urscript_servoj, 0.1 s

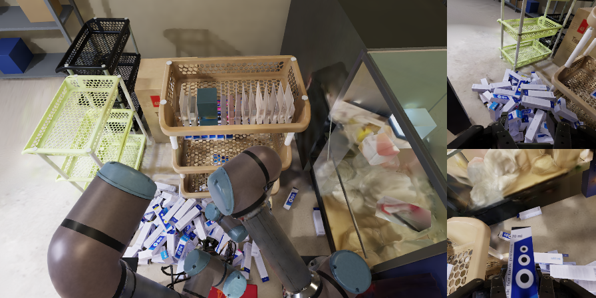R joints 129 -31 123 -168 -131 -34, 340 -162 -210, 28 -61 -74, -92 6 -39, 41. L joints -20 -67 133 -115 -71 8, 126 92 -40, 51 47 -72, 78 -61 16, 60. Camera -114 -22 1028, 56 0 -83, -1 -100 -1
servoj([2.2525, -0.5460, 2.1405, -2.9310, -2.2802, -0.5942]) # right
rq_move(135) # right
servoj([-0.3530, -1.1725, 2.3280, -2.0009, -1.2380, 0.1398]) # left
rq_move(81) # left

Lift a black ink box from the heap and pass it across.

servoj([2.2575, -0.5656, 2.1443, -2.8954, -2.2800, -0.5518]) # right
rq_move(252) # right
rq_move(82) # left
